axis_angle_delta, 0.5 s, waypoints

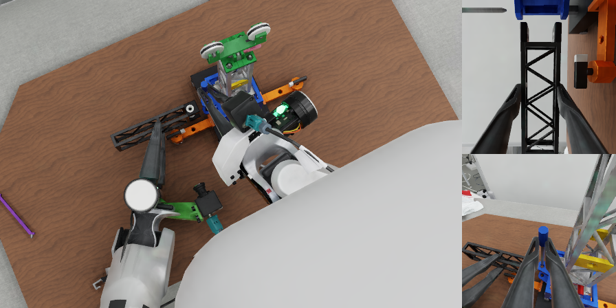R 331 -15 173, 94 20 -26, 21 -98 -1, 7. L 329 60 83, 83 -55 0, 1 1 -100, 34. Camera 151 45 817, 15 -8 -99, -45 -89 0

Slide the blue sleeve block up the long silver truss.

right position: 0.0 0.1 0.0; rotation: 0.28 0.66 -0.70 0.5; gripper: 0.0
left position: -0.1 -0.2 0.0; rotation: 0.61 0.75 -0.24 0.2; gripper: 0.0
